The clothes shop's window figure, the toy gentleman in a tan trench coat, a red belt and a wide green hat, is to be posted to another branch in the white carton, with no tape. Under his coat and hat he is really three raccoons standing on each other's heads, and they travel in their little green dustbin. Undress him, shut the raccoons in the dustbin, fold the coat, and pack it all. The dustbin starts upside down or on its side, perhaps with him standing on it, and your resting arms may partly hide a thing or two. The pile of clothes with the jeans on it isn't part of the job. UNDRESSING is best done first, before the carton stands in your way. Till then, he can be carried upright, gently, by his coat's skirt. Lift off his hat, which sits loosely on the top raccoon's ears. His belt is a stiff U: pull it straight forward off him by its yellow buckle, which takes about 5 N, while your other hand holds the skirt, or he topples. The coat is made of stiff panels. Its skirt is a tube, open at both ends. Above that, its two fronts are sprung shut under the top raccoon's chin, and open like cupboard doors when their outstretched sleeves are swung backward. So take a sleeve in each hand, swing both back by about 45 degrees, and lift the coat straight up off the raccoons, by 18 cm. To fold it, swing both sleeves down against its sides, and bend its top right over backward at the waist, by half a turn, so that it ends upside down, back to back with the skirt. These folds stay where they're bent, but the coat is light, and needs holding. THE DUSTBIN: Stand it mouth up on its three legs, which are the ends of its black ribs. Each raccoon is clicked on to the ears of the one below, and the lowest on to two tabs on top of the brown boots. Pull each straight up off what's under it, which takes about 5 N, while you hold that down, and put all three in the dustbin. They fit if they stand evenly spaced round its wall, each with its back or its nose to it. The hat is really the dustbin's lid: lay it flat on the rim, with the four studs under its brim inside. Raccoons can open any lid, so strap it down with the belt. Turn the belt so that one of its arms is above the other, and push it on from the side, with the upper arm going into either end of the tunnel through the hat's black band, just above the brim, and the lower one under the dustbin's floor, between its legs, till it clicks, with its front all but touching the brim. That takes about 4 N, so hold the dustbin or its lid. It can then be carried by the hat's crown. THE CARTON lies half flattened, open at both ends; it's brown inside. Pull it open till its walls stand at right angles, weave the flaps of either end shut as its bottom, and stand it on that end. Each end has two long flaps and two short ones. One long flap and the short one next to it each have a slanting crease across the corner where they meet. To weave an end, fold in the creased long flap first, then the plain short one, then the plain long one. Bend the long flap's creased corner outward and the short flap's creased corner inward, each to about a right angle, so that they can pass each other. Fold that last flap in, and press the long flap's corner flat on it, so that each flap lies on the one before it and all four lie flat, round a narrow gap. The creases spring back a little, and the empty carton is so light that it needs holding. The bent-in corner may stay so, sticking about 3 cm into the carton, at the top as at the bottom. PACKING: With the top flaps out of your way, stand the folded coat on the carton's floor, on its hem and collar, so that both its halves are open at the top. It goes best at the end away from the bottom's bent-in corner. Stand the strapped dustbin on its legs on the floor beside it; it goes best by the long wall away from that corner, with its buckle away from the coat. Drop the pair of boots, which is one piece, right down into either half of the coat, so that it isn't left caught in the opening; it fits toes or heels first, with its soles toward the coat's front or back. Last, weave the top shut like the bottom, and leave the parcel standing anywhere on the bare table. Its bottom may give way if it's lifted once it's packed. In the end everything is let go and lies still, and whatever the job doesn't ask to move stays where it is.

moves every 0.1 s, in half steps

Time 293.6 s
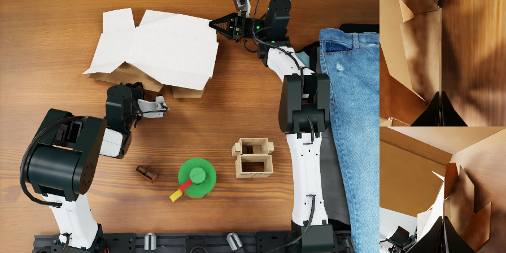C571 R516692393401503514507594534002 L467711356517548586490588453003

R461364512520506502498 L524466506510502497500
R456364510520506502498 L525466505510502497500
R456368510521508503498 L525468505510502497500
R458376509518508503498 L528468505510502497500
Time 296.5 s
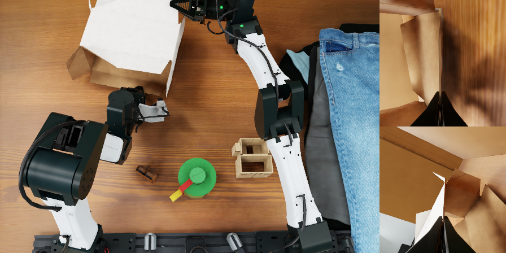C571 R489675396401501513506592538002 L467711352516548586490587453003

R503510510493508498498 L515500506502506499500
R503510510493508498498 L514500504500506500500
R503510510493508498498 L515500503500506500500
R503510510493508498498 L515500506502506499500
R502510509493508498498 L515500506502506499500
R503510510493508498498 L524498504502506499500
R502510509493508498498 L533498501
R502508509493508498498 L534496503
R503510510493508498498 L535494505502502499500
R503510510493508498498 L538494505
R503510510493508498498 L539492506
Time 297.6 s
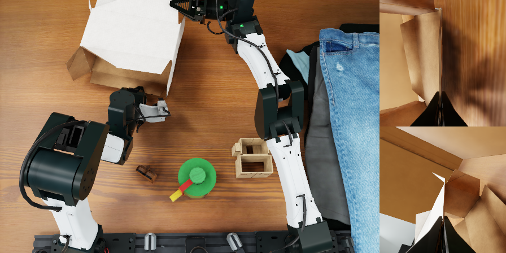C571 R489675396401501514506592538002 L468711352515548586490587453003

R502510509493508498498 L538492508
R502510509494506499498 L535492507503506497500
R502510509493506498498 L529494507503508497523
R502508509493506498498 L523500502502510499523
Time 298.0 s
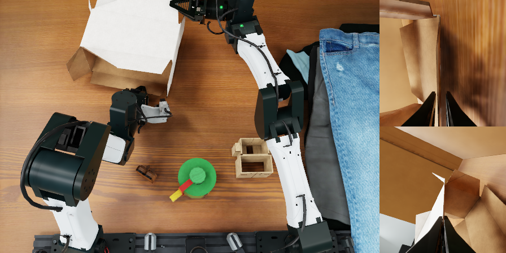C571 R489675396401501514506592537002 L470712351519549585490587452018

R502508509494506499498 L517482504504506499513
R502508509496506498498 L501464507510498502500
R504508507496506498498 L496448495513494503500
R502508509497506500498 L495438481513494503500
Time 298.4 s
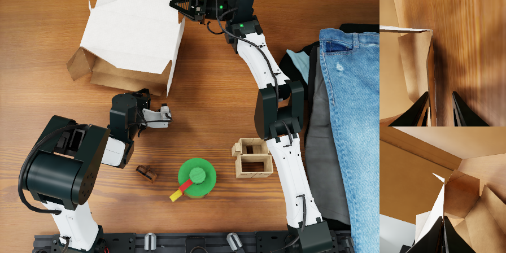C571 R489675396401502514507593537002 L472712347523551583489586450025

R504508507497506500498 L491426474512488498494
R504508507496506498498 L487420472509480492494
R504508507496506498498 L483396486504466473488
R504508507496506498498 L481376503499452459489
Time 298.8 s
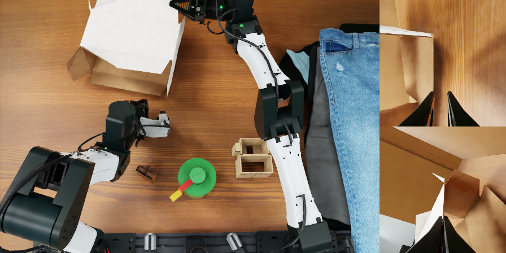C571 R489675396401501514507593537002 L471706338523557579498581442012

R504508507496506498498 L475370505494438445492
R504508507496506498498 L471370506490432438495
R504508507496506498498 L470370507488428432495
R504508507496506498498 L471372509485426429500
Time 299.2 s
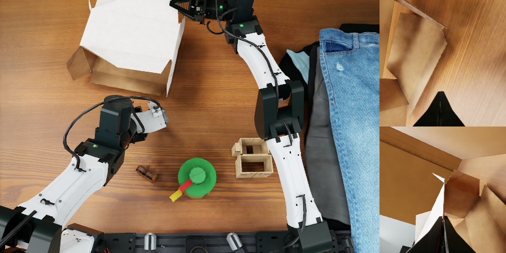C571 R489675396401502515507593537002 L469697331518567572530565431000

R504508507 L485374523485422435500
R502508506 L494378536482418442500
R502506506 L501370551485414445504
R502506506 L503366560486412449500
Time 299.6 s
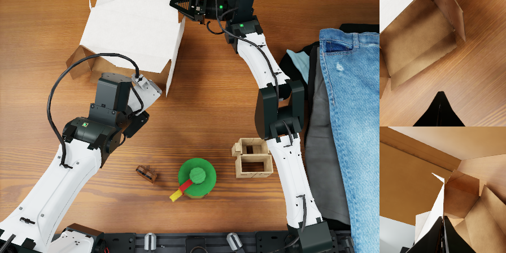C571 R489675397401502515507593536002 L468683329514580558574530440000

R501506504 L502372561485414450500
R502506506 L499376561485414450500
R502506506 L496396555492430460500
R502506506 L497416549500444469500
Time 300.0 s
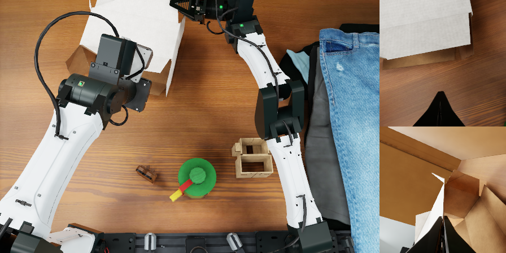C571 R489675397401502515508593536002 L471669333514586548595502469000

R501504504 L487460532501464486500
R501504504 L481492518501480502500
R502506506 L480494517504488507500
R502506506 L480490519508492509500
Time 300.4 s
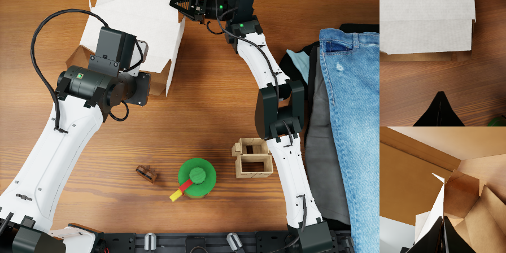C571 R489675397401502515508593536002 L471669333515588546597495478000

R501506504 L480488519508494509500
R501504504 L480486519509494511500
R501506504 L478486521509494511500
R501506504 L478486521509494511500
R501506504 L478486521509494511500
R501506504 L478486521509494511500
R503506503 L478486521509494511500
R503506503 L478486521509494511500
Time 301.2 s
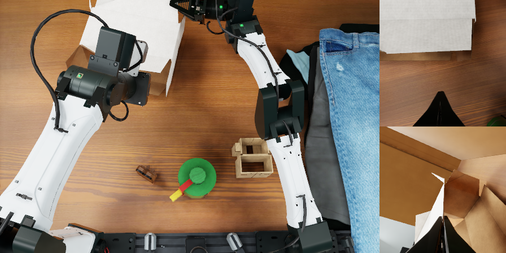C571 R489675397401502515508593536002 L471669333515588545597495478000

R501508504 L480486519509494511500
R502506506 L484486518511496509500
R502506506 L490484516508496506500
R502504506 L493484514508498506500
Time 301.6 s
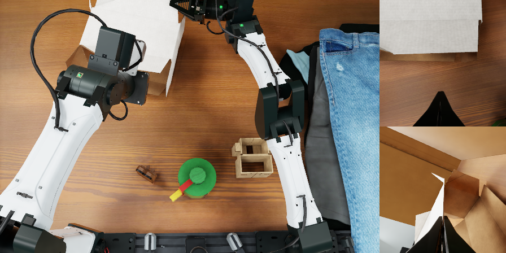C571 R489675397401502515508593536002 L470669334512588546598497480000

R501504504 L493484514507498505500
R501504504 L495484512508500504500
R502506506 L495484512508500504500
R502506506 L495484512508500504500
R501506504 L495484512508498504500
R501506504 L495484512508500504500
R502506506 L495484512508500504500
R502506506 L496484511508500504500
R501506504 L496484511508500504500
R501506504 L500470531510498502500
R502506506 L503456550514498501500
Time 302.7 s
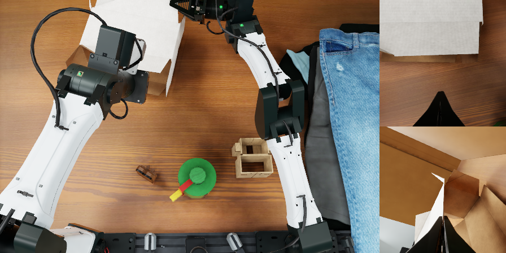C571 R489675397401502516508593536002 L470668336512587547598498480000

R501506504 L503466576508498504500
R501506504 L501486585499498506500
R502506506 L500512581495500507500
R502506506 L501524570495502507500
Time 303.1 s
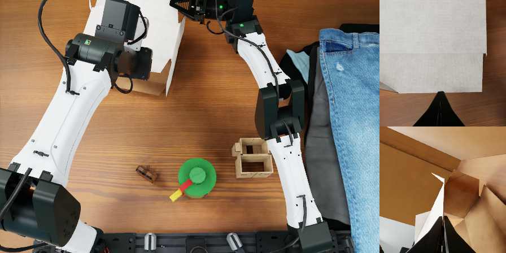C571 R489675397401502516508593536002 L471669348510589545598498482000

R503506503 L499542540497502505500
R502504506 L498558520498502504500
R501506504 L496560511
R503506503 L495568504497502505500
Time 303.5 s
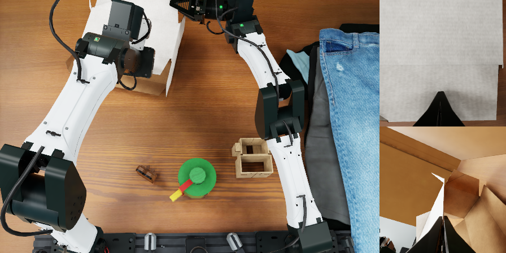C571 R489675397401502516508593536002 L471676352510589544598498482000

R501506504 L496566508497502505500
R501508504 L496566511497504505500
R502506506 L498566517497504505500
R502506506 L500564521497502505500
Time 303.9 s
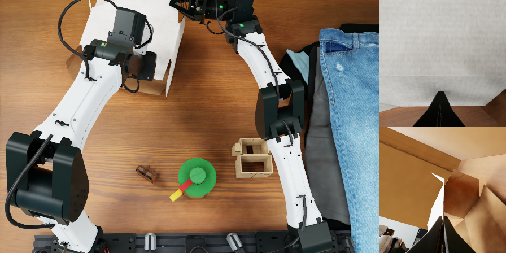C571 R489675397401502516508593536002 L472685355510589545598498482000

R501506504 L502546537500502503500
R501504504 L507526552504502502500
R502506506 L507510552507502502500
R501506504 L507492549508504501500
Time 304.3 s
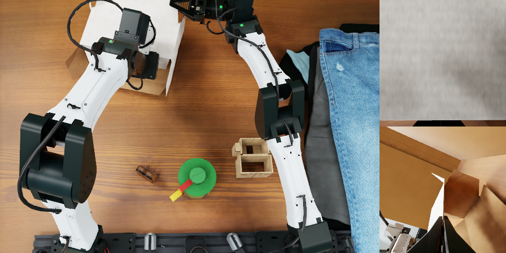C571 R489675397401502516508593536002 L472693359509591541598499482000

R501506504 L506484529511502501500
R501506502 L507482515511500501500
R502506499 L512480493517498502500
R502508499 L518480472523496502500
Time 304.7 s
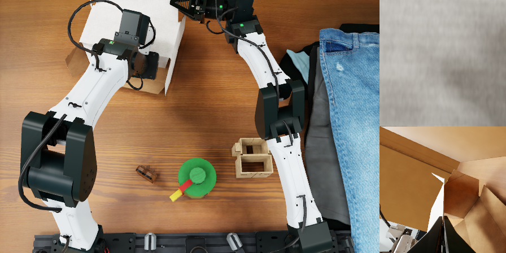C571 R489675397402502517509593536002 L472694360509590543598499483000

R502508499 L518470438531490500500
R502508499 L523458413537486498500
R502506499 L534454406540478495500
R502506499 L542460410542472494500
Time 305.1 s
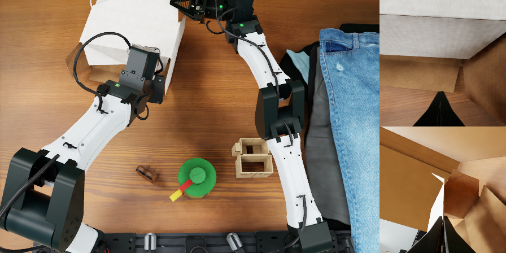C571 R489675397402502517509593536002 L476693347509582557599499486000

R502506499 L559484427539466496500
R502506499 L566500439534460500500
R502506499 L577486480534454497500
R502508499 L582466514537450495500
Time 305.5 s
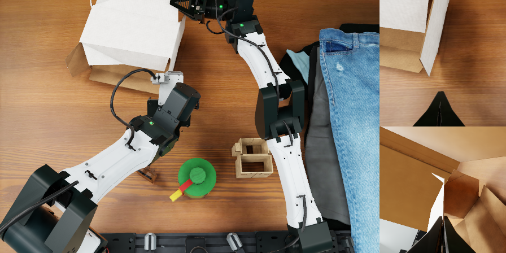C571 R489675397402502517509593536002 L492693336501571570600499499000

R500506497 L565468553532454494500
R502506499 L549466574529458494500
R502506499 L513476572519468497500
R502506499 L492486562511478501500
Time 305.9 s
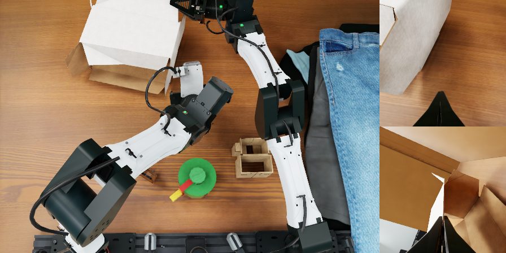C571 R489675397402502517509593536002 L501693344492564576599497514000

R502506499 L479502531504488505500
R502506499 L472514507498492507500
R502506499 L485512497499496506500
R502506499 L489510496499498506500
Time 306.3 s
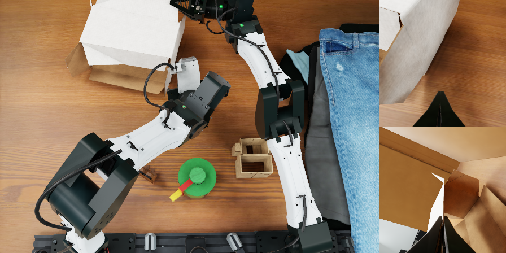C571 R489675397402502517509593536002 L499694347488565575598497517000

R502506499 L489508496499498506500
R502506499 L490506498
R502506499 L492504499
R500506497 L492504499
R502506499 L492504499
R502506499 L492504499
R500506497 L492504499
R502506499 L492504499
R500506497 L492504499
R502506499 L493504498
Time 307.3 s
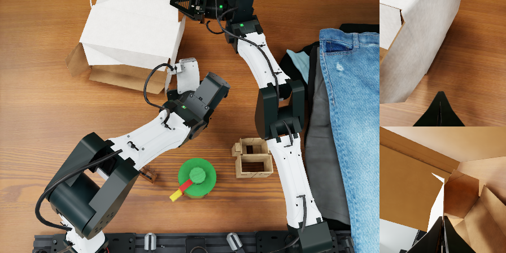C571 R489675397402502517509593536002 L498694347487565575598498518000

R502506499 L494502499
R502506499
R500506497
R502506499
R502506499 L495484504506500498500
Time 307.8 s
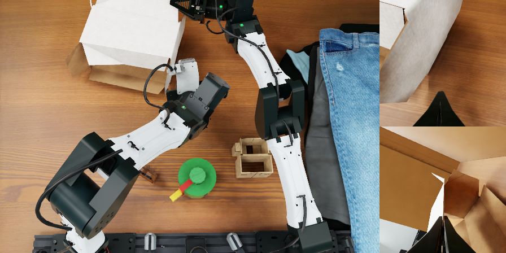C571 R489675397402502517509593536002 L498695347487565575598499518000

R502506499 L491468508509500495500
R502506499 L475466513509502495500
R500506500 L463460518510504494500
R500506500 L456458519512508495500
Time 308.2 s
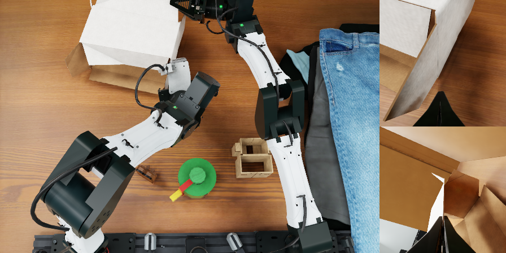C571 R489675397402502517509593536002 L491696348484564576598500521000

R502506499 L459456519512512495500
R502506499 L464460522513516497500
R502506499 L462462526514518498500
R502506499 L464476535514522501500
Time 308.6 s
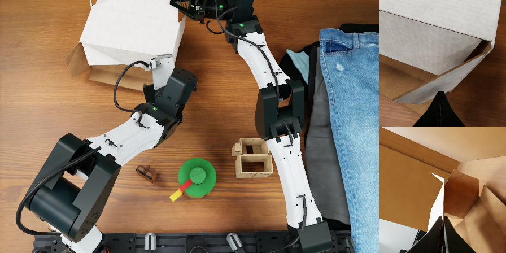C571 R489675397402503517509593536002 L484695351488560579599498517000

R502506499 L468488540512526505500
R502506499 L483488543512528505500
R502506499 L495488544512528505500
R502506499 L507486536511524504500
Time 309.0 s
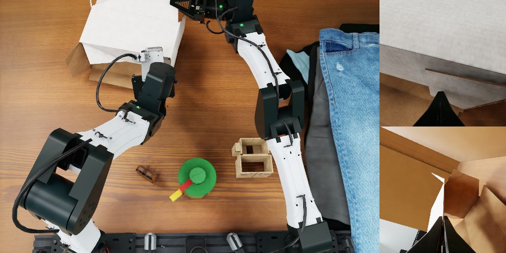C571 R489675398402502518509593536002 L478694359495554584600499507000

R502506499 L513486528510518502500
R500506497 L511474509512516498500
R501506494 L507464496515514496500
R499506493 L492466465517520496500
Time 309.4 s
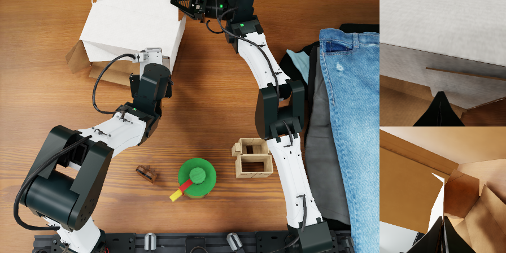C571 R490675398402502519509593536002 L477695359498551586600500502000

R499506493 L480466439520524496500
R499506493 L468470425523528496500
R499506493 L464482423524532498500
R499506493 L459520432516534500500
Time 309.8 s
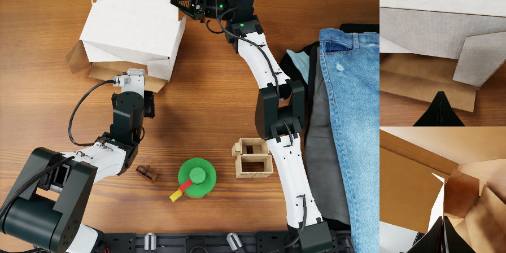C571 R490675398402502519509593536002 L468695348504542591600499496000

R498506494 L458550441507536502500
R498506494 L475556466503532503500
R499506493 L494564484498530504500
R498506494 L515538518506526501500
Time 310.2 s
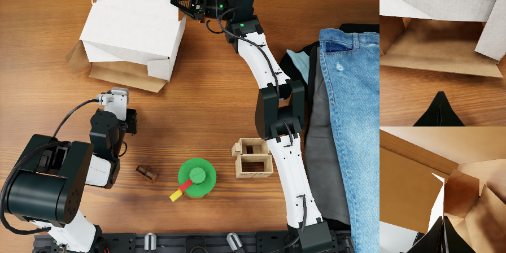C571 R490675398402502519509593536002 L458706341511540591599501488000

R498506494 L519516544512522498500
R499506493 L522502545513518497500
R499506493 L521490540513514497500
R498506494 L519502507504512499500
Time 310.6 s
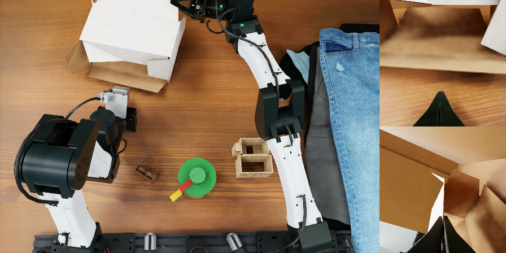C571 R490675398402502519509593536002 L458711345514540591599501484000

R498506494 L515514487496510498500
R498506494 L514506488499510498500
R498506494 L515498493500510497500
R498506494 L516492500503510497500
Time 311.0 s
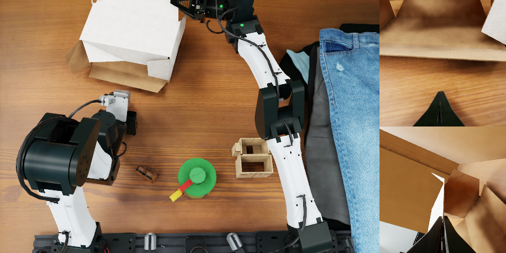C571 R490675398402502519509593536002 L458714343515542589599501483000

R498506494 L515488503504510499500
R498506494 L514488501504508499500
R498506494 L515488503504508499500
R498504494 L515488503503508497500
R498506494 L514488504505508496500
R498504494 L514488504506508498500
R498506494 L514486504506508498500
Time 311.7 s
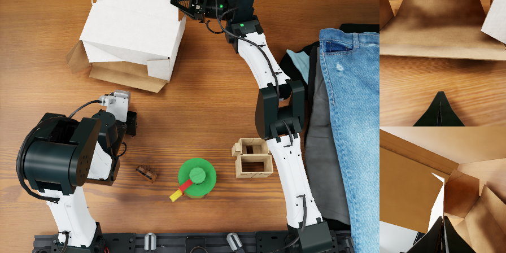C571 R490675398402502519509593536002 L458714343515542589599501483000

R499504496 L514488504503508497500
R499506496 L514488504503508497500
R498504494 L514486504505508496500
R498504494 L515484506506508498500
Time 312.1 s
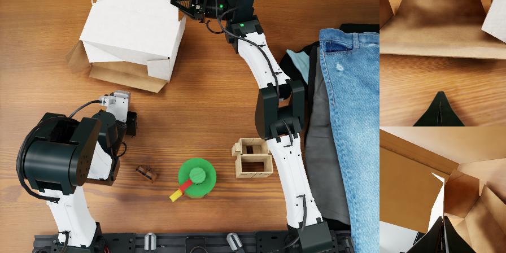C571 R490675398402502519509593536002 L458714343515543589599501483000

R499506496 L514484504506508498500
R498506494 L518472524510508497500
R499504496 L520460543516508497500
R499506496 L522462555517510496500
R499504496 L522470555513510497500
R499504496 L523484549509512498500
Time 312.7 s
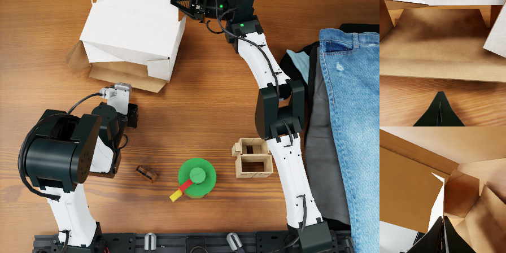C571 R490675398402502519509593536002 L459712349516539591598501483000

R499504496 L524484550509512498500
R499504496 L523484549509512498500
R499504496 L523486546507512496500
R499504496 L523474540510510497500
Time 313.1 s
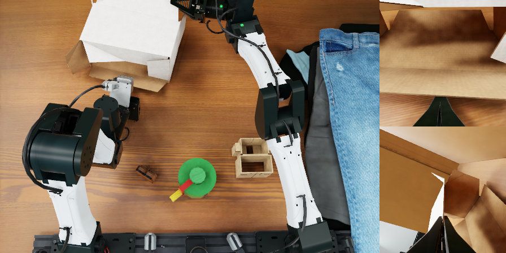C571 R490675398402502519509593536002 L460713354517539591598501481000

R499504496 L522462536513510494500
R499504496 L528434537520510493500
R499504496 L535410539528510490500
R499504496 L540410545528510490500
